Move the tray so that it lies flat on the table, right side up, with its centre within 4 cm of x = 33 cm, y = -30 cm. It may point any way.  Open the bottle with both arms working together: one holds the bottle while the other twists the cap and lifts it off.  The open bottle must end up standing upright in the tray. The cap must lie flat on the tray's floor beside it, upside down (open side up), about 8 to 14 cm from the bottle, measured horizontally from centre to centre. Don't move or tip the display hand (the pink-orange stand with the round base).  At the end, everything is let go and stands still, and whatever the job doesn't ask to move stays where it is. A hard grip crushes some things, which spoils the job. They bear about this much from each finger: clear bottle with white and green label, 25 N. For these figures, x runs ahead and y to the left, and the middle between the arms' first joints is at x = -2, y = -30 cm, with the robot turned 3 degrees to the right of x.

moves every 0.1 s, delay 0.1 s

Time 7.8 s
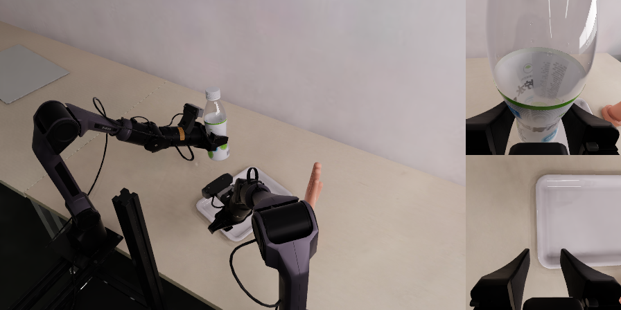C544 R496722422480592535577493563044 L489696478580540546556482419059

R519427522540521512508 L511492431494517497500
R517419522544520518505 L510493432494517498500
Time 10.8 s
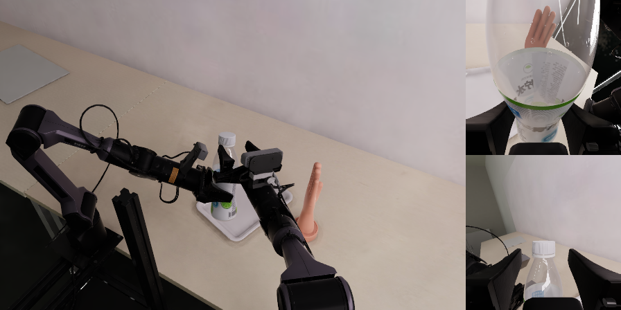C544 R498657426460491591589520541066 L496692420591542495510466407059

R492496524499513496495
R494499524498510497491
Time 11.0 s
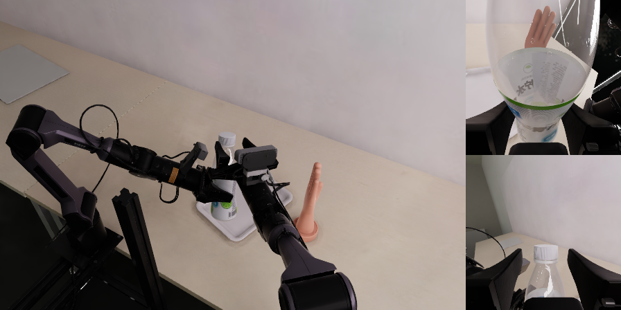C544 R497656428464491593591518537063 L496692420591542495510466407059

R496502521497506498493
R497502516497503499491
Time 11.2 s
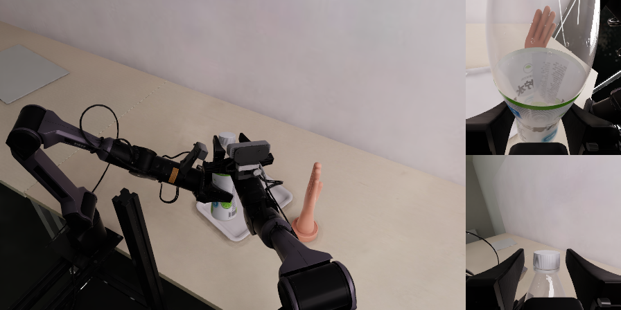C544 R495655431469491595593516532057 L496692420591542495510466407059

R497502513498501499494
R498503509498501499491
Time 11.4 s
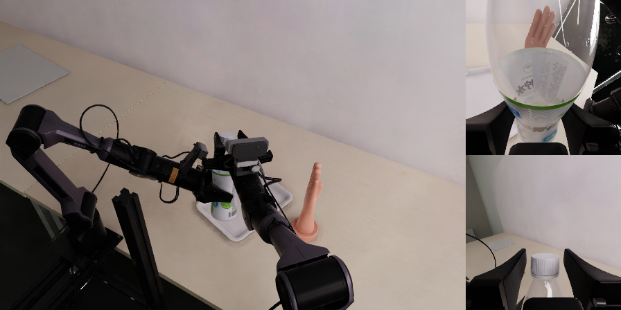C544 R495655434471492595594516530052 L496692420591542495510466407059

R498503506498500500491
R498503505499500500491
